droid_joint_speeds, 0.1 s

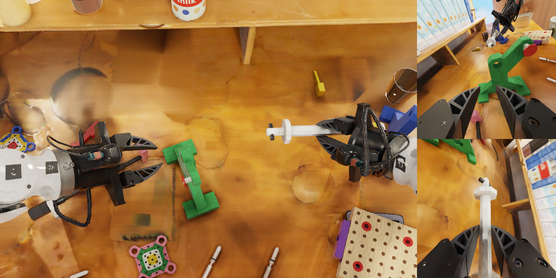R joints 43 -38 -94 -119 29 -6 -22, 418 -209 97, 61 50 -61, 71 0 70, 20. L joints 141 32 -94 -116 -58 -27 -7, 366 134 117, 34 -78 -53, -94 -26 -23, 40. Camera 94 39 784, 42 -1 -91, -4 -100 0

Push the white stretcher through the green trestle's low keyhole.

[0.00, 0.00, 0.00, 0.00, 0.00, 0.00, 0.00, 1.00, 0.01, -0.09, 0.08, -0.09, -0.47, 0.08, -0.27, 0.54]
